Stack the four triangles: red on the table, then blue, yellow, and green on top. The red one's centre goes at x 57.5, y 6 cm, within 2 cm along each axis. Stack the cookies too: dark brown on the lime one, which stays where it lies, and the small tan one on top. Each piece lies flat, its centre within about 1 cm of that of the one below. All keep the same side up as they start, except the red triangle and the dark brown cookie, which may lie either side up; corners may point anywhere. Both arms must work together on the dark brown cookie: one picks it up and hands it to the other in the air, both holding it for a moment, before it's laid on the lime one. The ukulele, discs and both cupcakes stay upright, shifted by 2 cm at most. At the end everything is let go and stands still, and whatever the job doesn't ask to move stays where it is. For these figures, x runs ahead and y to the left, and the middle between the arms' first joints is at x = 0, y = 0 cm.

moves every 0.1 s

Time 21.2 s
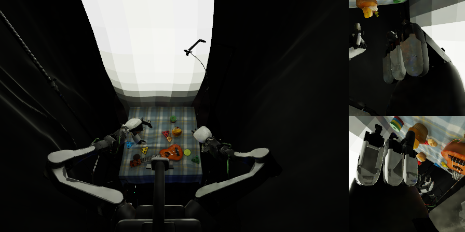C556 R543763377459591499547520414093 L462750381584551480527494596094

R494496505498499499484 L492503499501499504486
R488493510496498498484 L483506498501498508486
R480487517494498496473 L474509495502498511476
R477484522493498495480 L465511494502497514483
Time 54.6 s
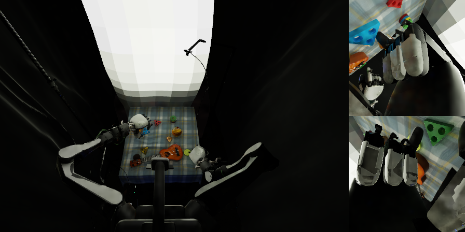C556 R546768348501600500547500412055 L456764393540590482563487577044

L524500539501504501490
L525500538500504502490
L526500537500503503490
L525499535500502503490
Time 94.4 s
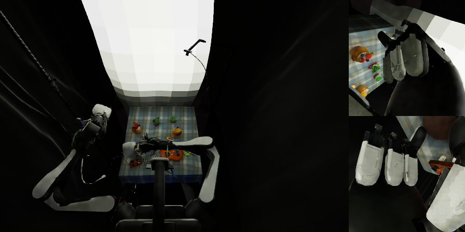C556 R442776361502599486600498500037 L399733390500600500500500600054

R501471501492502500490
R499467504488505501490
R496466507486507502490
R497471506483508502490
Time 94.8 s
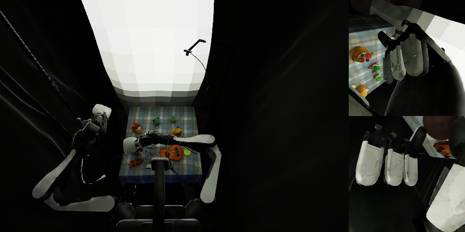C556 R445769359503594465600495495037 L399733390500600500500500600054

R499475507483508501490
R500476507483508501490
R499477507483508502490
R498477507483508502490
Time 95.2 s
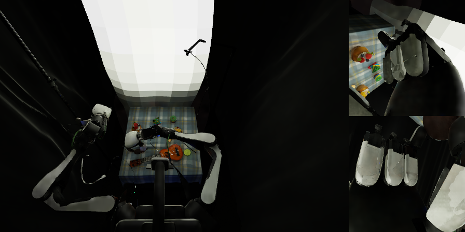C556 R447764360500583444599491487037 L399733390500600500500500600054

R499478507483508501490
R499478507483508501490
R499478506483508502490
R499479505483508502490
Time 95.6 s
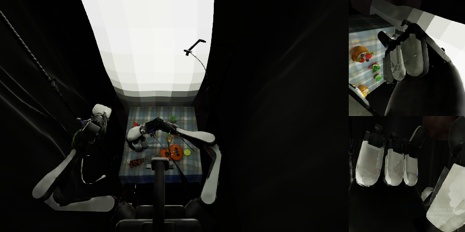C556 R449759361492563423596485478037 L399733390500600500500500600054

R499480505483508502490
R499480506483508502490
R499480506483508502490
R500481506483508502490 L511498500497499498500
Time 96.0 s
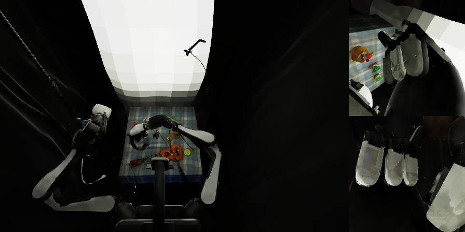C556 R451754361483541410594478473037 L399733390500600499499501600054

R500481505483508502490 L521495500494499496500
R499482505484507501490 L533491502491499494500
R499483505486506502490 L542488505490500493500
R497485504490505502490 L536489506491500495500
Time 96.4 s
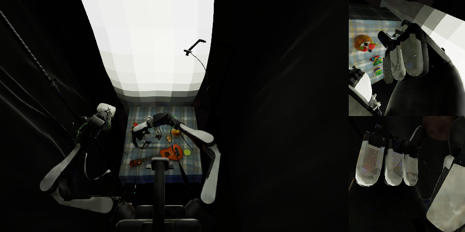C556 R454751362475520405591471470037 L409731389508599486497514599054

R497485504490505502490 L536488506491501495500
R498484504488505502490 L538487504489500494500
R498485504489505502490 L537487504490500494500
R498486504489505502490 L538486505490500494500
